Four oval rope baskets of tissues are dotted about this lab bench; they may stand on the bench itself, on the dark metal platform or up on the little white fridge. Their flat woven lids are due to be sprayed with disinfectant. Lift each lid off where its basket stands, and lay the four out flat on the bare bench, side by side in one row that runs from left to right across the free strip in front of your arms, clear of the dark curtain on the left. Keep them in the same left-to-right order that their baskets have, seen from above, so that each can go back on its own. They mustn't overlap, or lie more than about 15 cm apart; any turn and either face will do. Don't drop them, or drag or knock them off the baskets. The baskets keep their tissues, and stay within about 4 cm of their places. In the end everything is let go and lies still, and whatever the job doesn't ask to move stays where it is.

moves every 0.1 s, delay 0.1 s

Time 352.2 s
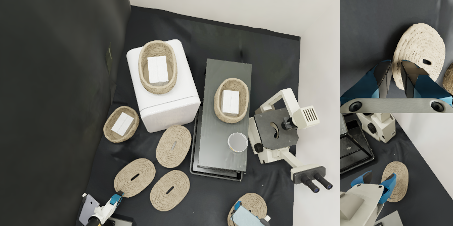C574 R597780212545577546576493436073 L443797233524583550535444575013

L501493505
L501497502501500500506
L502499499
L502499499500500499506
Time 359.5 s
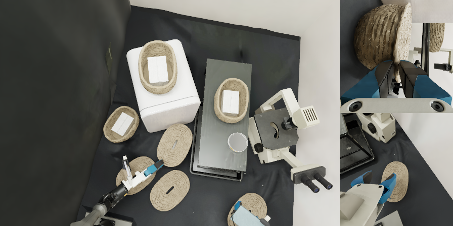C574 R597780212545577546576493436073 L498781271577522560517403514007

L498506498499500502493
L498506498498500501494
L498506498499500501494
L498499499500500500494
L499491498501500498494
L500484498502500496494
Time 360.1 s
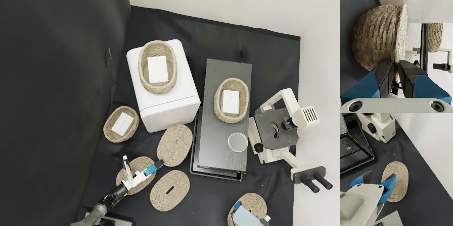C574 R597780212545577546576493436073 L498781271577522560517403514007

L500478499503500495494
L501474500504500493494
L502469500505501492494
L502465499506501491494
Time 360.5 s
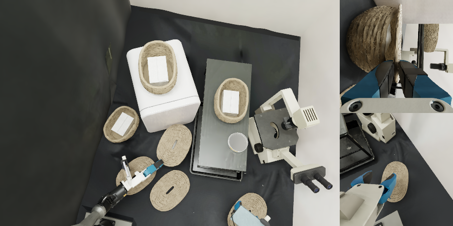C574 R597780212545577546576493436073 L497778271577520561515402513006

L503460499508501490494
L504464498507501491495
L503471498506501493495
L502477499504501494495
